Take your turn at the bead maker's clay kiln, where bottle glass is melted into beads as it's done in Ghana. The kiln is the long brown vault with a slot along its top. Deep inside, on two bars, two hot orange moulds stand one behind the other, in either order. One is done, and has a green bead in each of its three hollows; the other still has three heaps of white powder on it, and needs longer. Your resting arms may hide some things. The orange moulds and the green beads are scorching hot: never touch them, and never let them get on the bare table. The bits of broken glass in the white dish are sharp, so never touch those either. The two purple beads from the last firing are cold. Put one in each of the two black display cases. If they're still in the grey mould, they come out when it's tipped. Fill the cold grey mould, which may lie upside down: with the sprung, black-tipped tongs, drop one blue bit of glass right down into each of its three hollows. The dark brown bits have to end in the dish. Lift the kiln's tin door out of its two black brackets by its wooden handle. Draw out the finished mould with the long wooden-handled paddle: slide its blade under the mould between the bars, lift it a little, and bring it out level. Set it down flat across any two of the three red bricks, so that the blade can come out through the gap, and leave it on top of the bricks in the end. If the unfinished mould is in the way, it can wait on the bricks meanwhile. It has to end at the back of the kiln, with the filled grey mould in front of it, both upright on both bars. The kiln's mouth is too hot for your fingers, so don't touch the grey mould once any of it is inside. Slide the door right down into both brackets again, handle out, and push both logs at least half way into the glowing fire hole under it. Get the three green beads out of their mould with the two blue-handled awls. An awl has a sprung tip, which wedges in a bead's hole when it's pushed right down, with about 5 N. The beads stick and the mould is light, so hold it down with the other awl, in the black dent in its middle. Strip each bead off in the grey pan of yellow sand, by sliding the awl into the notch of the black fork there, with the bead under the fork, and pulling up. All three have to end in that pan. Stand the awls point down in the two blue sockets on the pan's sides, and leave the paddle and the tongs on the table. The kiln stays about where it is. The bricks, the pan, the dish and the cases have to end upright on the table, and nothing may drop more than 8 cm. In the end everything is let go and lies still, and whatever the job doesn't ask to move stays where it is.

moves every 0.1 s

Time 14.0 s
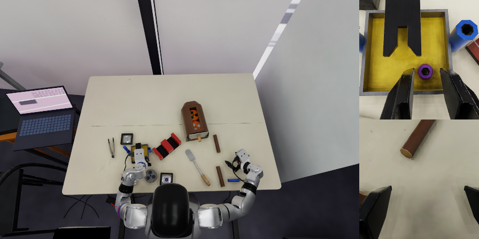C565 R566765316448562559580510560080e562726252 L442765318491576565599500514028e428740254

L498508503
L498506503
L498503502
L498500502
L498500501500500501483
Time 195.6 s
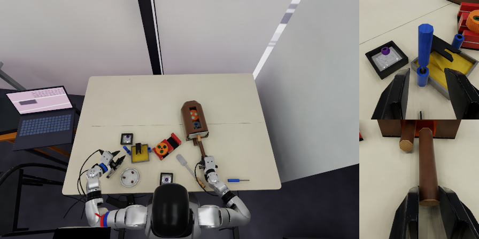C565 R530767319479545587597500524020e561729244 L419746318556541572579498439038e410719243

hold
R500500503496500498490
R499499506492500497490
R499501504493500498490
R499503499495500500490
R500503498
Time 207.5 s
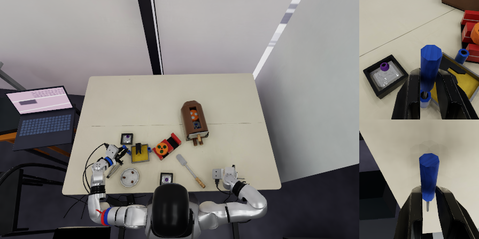C565 R563763286522597499512498599015e568696252 L424743326555542573580499440015e410719248

R468486511499506520490 L500475501
R467485512499507521490 L500480501
R465485514500507523490 L500485502
R459483516500508527490 L499490501
R455481517499509530490 L499492501
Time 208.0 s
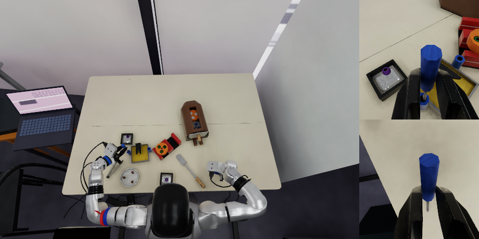C565 R547758291488599497522506597015e567696254 L424738326555542572580499440015e409716248

R452479519499510532490 L499492502
R452479519499510532490 L499492502
R452478519500510532490 L499493502
R452477520500510532490 L499495501
R451475522501510532490 L499496501
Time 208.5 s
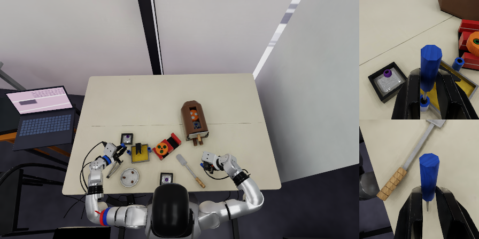C565 R525751298443582499530522593015e566702259 L424737326555541573580499440015e409716248

R449473524501510532490 L499498500
R447472525501509531490 L500499500
R445471527502509531490
R446471529503508527490
R446469531504507524490
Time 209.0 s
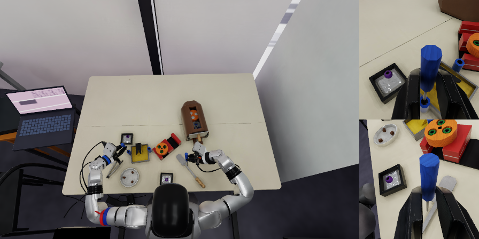C565 R500742310413549509529533590015e561713267 L424736326555540573580499440015e409716248

R448470533506505518490e471522529
R450472534507503513490e466516531
R456476535509502507490
R460480536510502503490
R467490529509502501490
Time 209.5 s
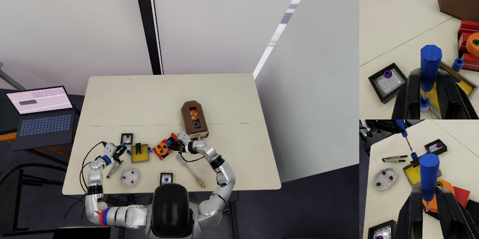C565 R478732324407533515525529592015e547719280 L424736326555540573580499440015e409716248

R473496524507502501490
R483502517505501501490
R488503512504500501490
R494500506504500500490
R495494503503499501490
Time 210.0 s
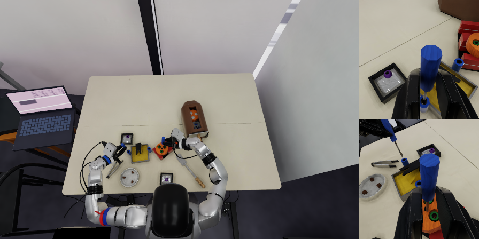C565 R472736329407533518527526593015e540719284 L424736326555540573580499440015e409716248

R497492501503499501490
R497492501
R497491501503499501490
R497491501
R498492500
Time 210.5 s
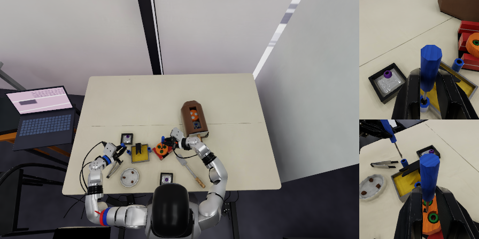C565 R472735330407533518527525593015e539719284 L424736326555540573580499440015e409716248

R498494500
R499496500
R500498501
hold
hold
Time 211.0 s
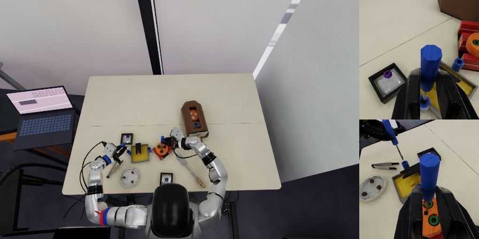C565 R471734330407532518526524594015e539719284 L424736326555540573580499440015e409716248

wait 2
R500502500498500500490
R499503499496500501490
R499503499497500501490
R499502499
R500504499
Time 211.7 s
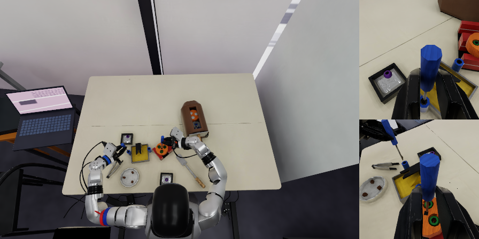C565 R471734330407531517526525593015e539719284 L424736326555540573580499440015e409716248

R500507499
R500509499
R500511499
R500512499
R500511499
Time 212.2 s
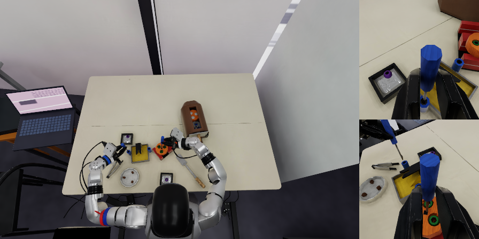C565 R471736330406530517525526593015e538720284 L424736326555540573580499440015e409716248

R500513498
R501515498
R500500500500500500490
R500500500
hold
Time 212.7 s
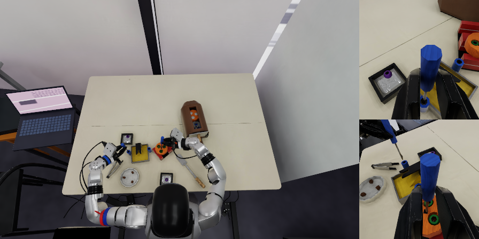C565 R471737330406529517525525594015e538721284 L424736326555540573580499440015e409716248

hold
R500502499
R500502499
hold
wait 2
R500503500498500499490 L506498500499495500490
